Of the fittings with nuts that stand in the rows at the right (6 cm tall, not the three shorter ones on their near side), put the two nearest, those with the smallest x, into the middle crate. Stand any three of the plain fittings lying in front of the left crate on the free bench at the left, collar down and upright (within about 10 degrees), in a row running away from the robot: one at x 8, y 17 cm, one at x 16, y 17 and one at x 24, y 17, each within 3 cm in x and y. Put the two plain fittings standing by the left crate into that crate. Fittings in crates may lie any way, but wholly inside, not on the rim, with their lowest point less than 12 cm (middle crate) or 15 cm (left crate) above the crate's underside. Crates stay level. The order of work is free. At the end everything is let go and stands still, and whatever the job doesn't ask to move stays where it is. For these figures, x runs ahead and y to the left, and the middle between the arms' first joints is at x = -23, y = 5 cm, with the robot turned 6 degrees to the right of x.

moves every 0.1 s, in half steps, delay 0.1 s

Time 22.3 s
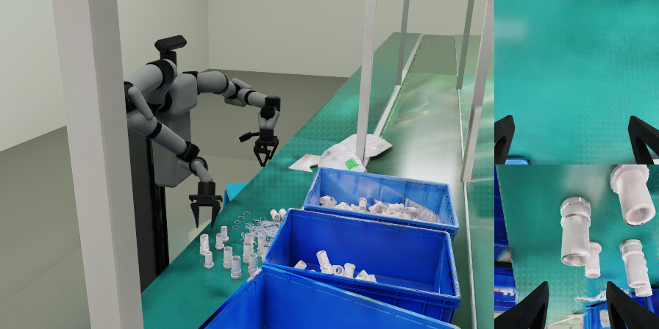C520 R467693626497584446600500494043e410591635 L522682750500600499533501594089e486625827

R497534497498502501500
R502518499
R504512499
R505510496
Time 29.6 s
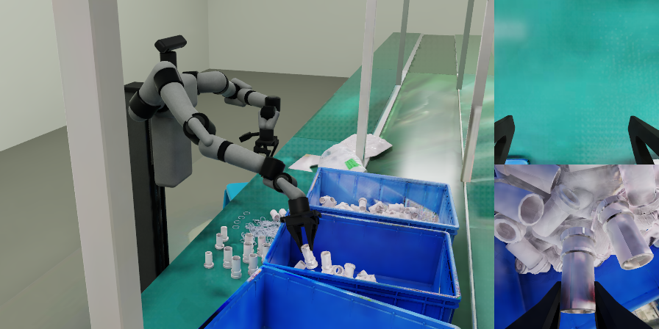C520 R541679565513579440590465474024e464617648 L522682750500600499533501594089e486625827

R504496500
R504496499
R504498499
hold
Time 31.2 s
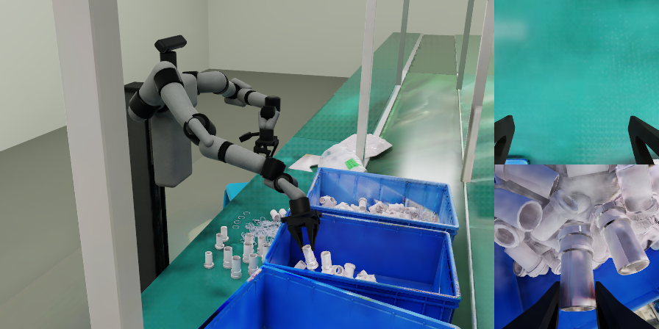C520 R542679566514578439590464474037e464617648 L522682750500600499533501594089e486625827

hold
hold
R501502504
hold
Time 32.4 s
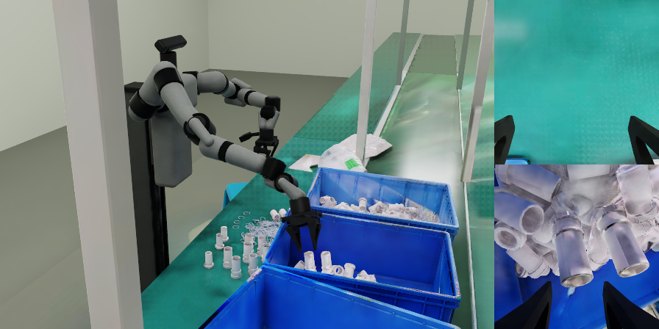C520 R543680569514580441591466475039e463615647 L522682750500600499533501594089e486625827

R488432490
R489426506497502497500
R493428526497498499500
R492440541496494501500
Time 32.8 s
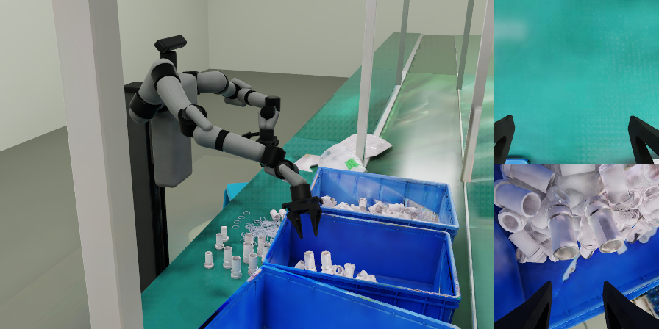C520 R543668573515579441591465476039e457607643 L522682750500600499533501594089e486625827

R487450545497492503500
R487468539498492505500
R488476541498490505500
R490478553498488505500
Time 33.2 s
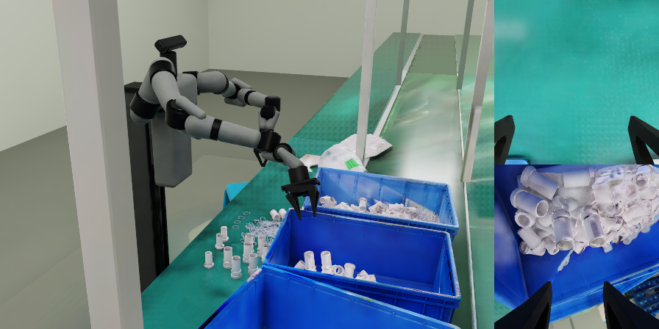C520 R542662584517579441593468484039e449601639 L522682750500600499533501594089e486625827

R494480562498486505500
R494482536499492503500e478490491
R492490535499492503500e480494493
R490494547498490505500
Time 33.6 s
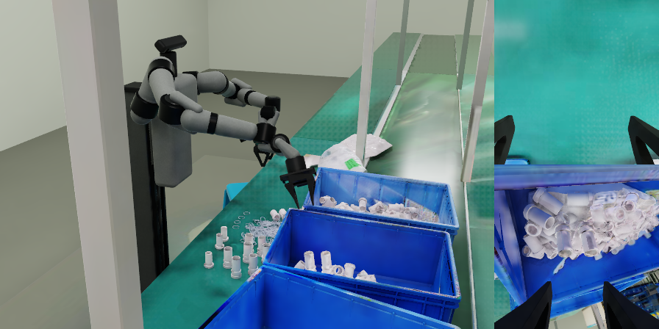C520 R543658596521579442595470493039e445598638 L522682750500600499533501594089e486625827

R492500565497486508500
R497498544498490505500
R497494537497492503500
R494496545498490505500
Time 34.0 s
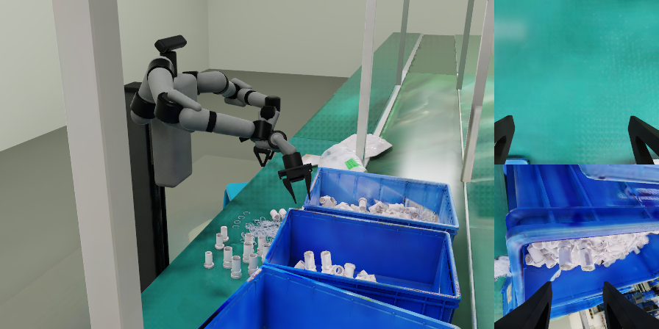C520 R542660607521580444597475501039e443597637 L522682750500600499533501594089e486625827

R496504570498484505500
R498504546497490503500
R497504542497490503500
R498502550498488505500
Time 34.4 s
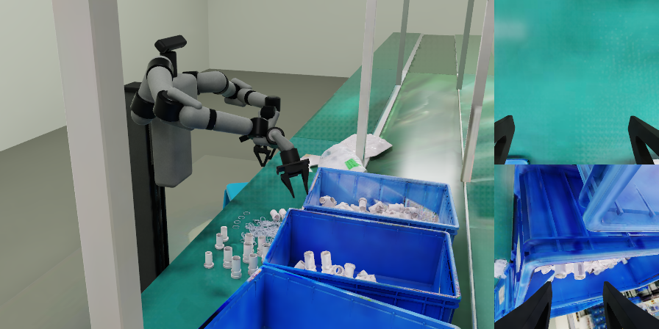C520 R541661619524580445597478510039e443595638 L522682750500600499533501594089e486625827

R499508571498484507500
R499504543497490503500
R503504548499490503500
R502506557498488505500
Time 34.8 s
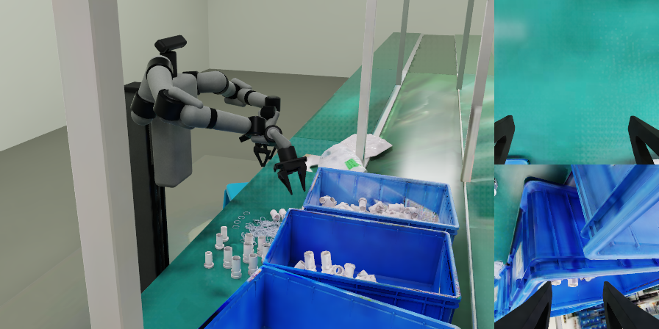C520 R541663629525580446597482518039e444595638 L522682750500600499533501594089e486625827

R502510574498482507500
R503506554499488503500e507510502
R503506548499490503500e507512502
R502512557498488505500
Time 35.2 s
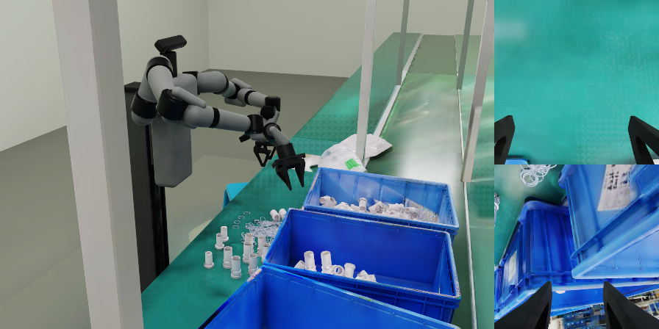C520 R541663641528580447595486528039e446596640 L522682750500600499533501594089e486625827

R500522575498482507500
R500516556500486504500
R503516548500488504500
R503522554498488507500
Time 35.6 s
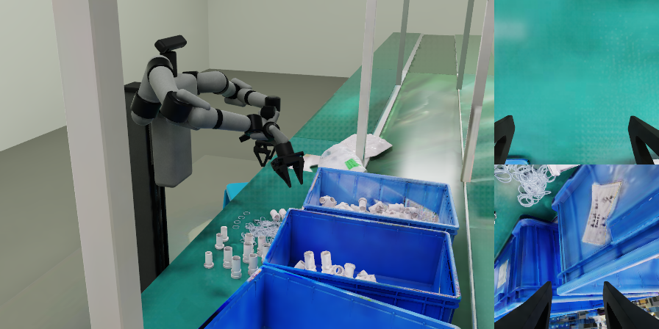C520 R542666652530581449593489536039e449598641 L522682750500600499533501594089e486625827

R502532574499482509500
R502522551500488504500
R502532540500488504500
R504542545498486505500
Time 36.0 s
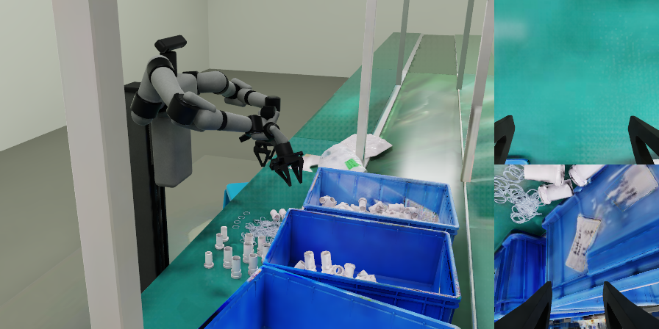C520 R543671663531582452589493545039e454600644 L522682750500600499533501594089e486625827

R505556558499484509500
R503540542500488506500
R508544522500490504500e521514516
R509554514498488505500e519518516
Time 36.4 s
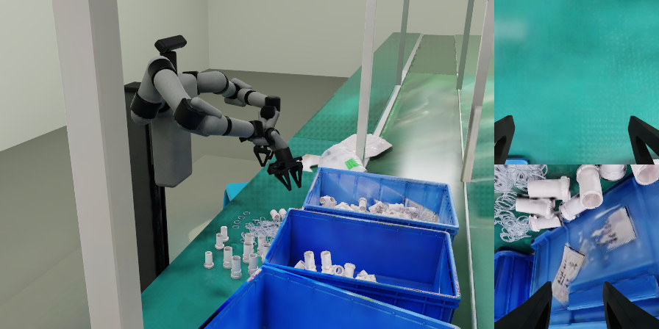C520 R543680672531583454585497553039e458605647 L522682750500600499533501594089e486625827

R511556517500488504500
R508546521501490502500
R505542509501494502500
R504536500
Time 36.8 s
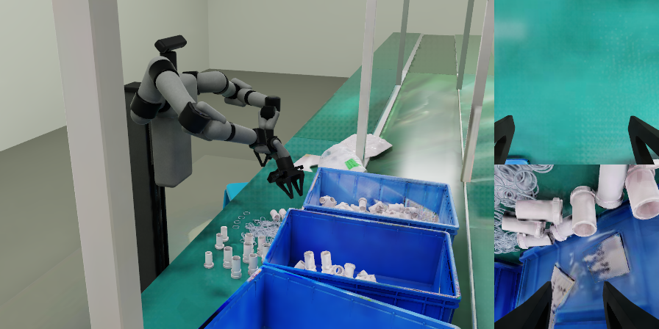C520 R545689674532584455581500558039e461608649 L522682750500600499533501594089e486625827

R505528496
R506522498
R506518500
R504518499500498500500
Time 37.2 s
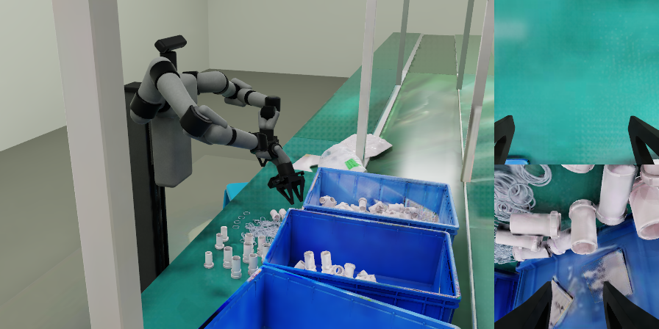C520 R546693674531584455582500558039e462611650 L522682750500600499533501594089e486625827

R504518499
R506518498
R504514499
R502508499
